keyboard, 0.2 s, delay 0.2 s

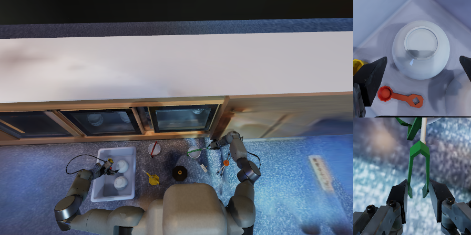R 304 1440 513, -44 90 5, -37 -23 90, 25. L -493 1404 334, 37 82 43, 76 0 -66, 83. Camera 1508, 1 87 50, 100 -1 0

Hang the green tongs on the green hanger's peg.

R> a10 s3 x25
